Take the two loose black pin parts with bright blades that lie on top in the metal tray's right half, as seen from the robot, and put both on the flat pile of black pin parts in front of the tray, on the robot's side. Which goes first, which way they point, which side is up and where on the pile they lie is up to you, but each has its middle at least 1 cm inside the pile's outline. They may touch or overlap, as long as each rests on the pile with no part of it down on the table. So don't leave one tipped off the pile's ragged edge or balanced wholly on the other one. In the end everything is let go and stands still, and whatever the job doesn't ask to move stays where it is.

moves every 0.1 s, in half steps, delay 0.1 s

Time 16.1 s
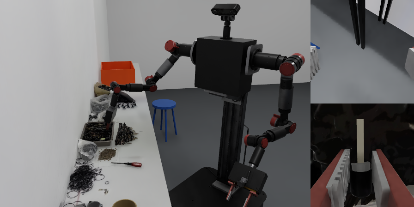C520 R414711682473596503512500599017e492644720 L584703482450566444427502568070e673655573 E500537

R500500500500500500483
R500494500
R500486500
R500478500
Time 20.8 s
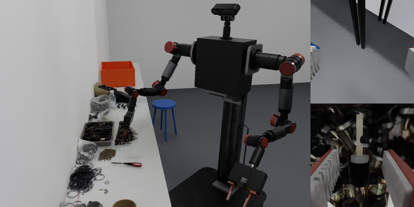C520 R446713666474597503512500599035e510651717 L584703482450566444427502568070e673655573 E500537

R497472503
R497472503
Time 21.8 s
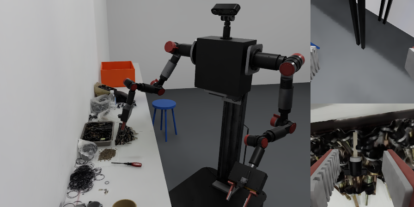C520 R444702668474597503512501599035e506650717 L584703482450566444427502568070e673655573 E500537

R494502505501498499500e496498501
R482506516503490497500e487494512
R466510531504480496500e477488525
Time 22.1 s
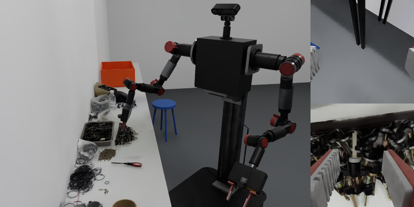C520 R443702668475597503510500600035e505650718 L584703482450566444427502568070e673655573 E500537

R449512548504474496500e466480537
R434508559503472494500e459474544
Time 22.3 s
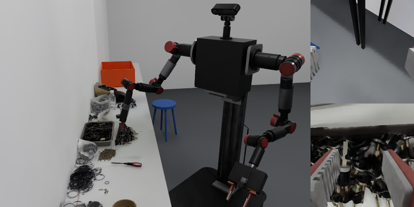C520 R439704672476597502501498600035e502648721 L584703482450566444427502568070e673655573 E500537

R424502568502470496500e455466548
R418494574500468497500e456462552
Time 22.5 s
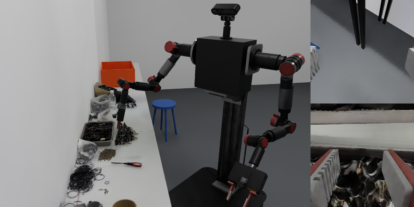C520 R432705679479598501489497599035e498645726 L584703482450566444427502568070e673655573 E500537

R417484578497470500500e459458552
R417474575494474503500e462456550
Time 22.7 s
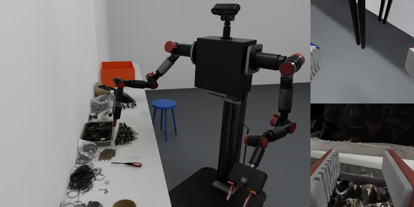C520 R423704686480598498476497597035e493641731 L584703482450566444427502568070e673655573 E500537

R423468570496478504500e467458544
R433468560497482506500e472462537
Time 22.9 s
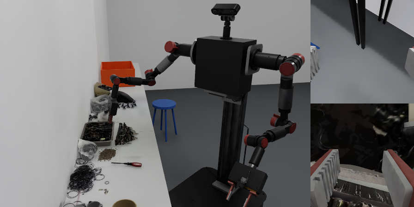C520 R415701694479598494467499594035e489637736 L584703482450566444427502568070e673655573 E500537

R448472546496486507500e481470529
R469480529497492506500e491482517
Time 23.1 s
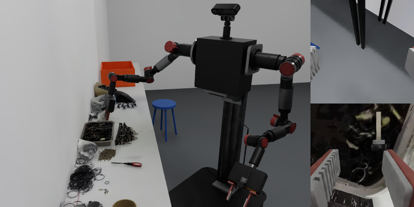C520 R408698700477597491461499592035e487633740 L584703482450566444427502568070e673655573 E500537

R488492511e494494505
hold
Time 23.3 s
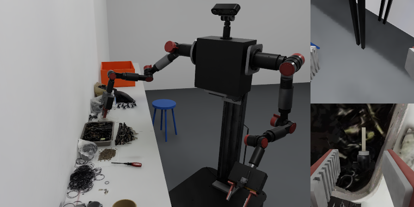C520 R405695702475596489459500591035e486631741 L584703482450566444427502568070e673655573 E500537

hold
hold
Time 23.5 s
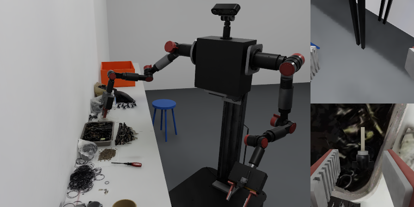C520 R405695702475596489459500591035e486631741 L584703482450566444427502568070e673655573 E500537

hold
R500516500e500504494
R500548500e506510489
R503554500501498499500e506512489
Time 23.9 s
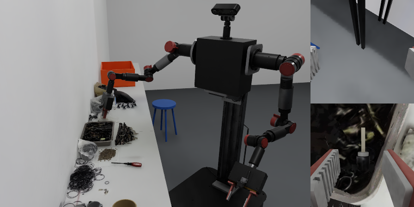C520 R404698702475596489459500591035e486632741 L584703482450566444427502568070e673655573 E500537

R503528500e503506494
R500506500
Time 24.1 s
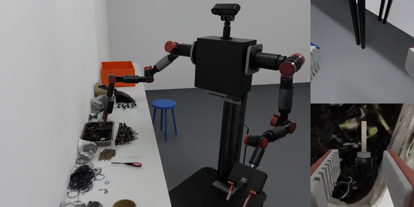C520 R405704702476597490458500591035e487633740 L584703482450566444427502568070e673655573 E500537

hold
hold
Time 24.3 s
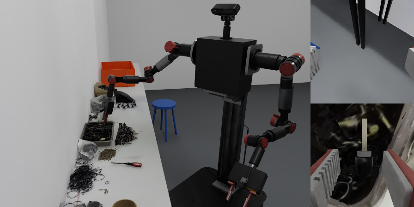C520 R405704702476597490458499591035e487633740 L584703482450566444427502568070e673655573 E500537

hold
R497512500497500500493
R497524500497500500493
R497524500
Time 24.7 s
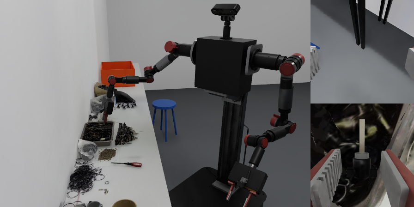C520 R405706703476597489458500591031e487633739 L584703482450566444427502568070e673655573 E500537

R496524498
R497520500
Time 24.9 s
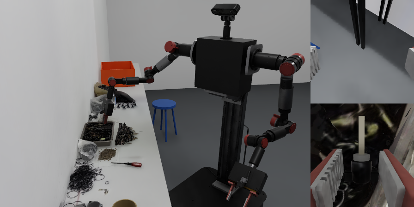C520 R405708703476597489458500591029e487634739 L584703482450566444427502568070e673655573 E500537

R500514500
R500510500
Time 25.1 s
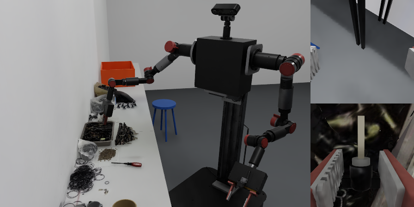C520 R404710702476596489458500591029e487634738 L584703482450566444427502568070e673655573 E500537

R500508500
R501504499500500500471
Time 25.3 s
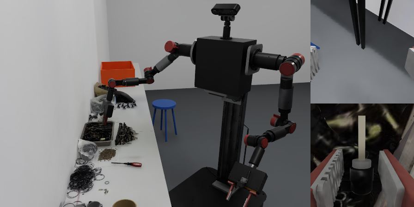C520 R404711702476596488458501591029e487635738 L584703482450566444427502568070e673655573 E500537

R500500500500500500471
R500500500500502500481
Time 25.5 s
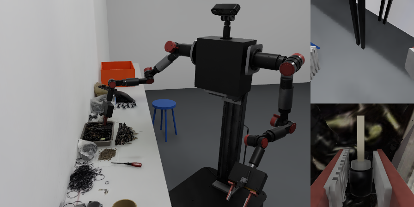C520 R404711702476596489458501591018e487635737 L584703482450566444427502568070e673655573 E500537

R500500500500500500483
R500500500500500500483
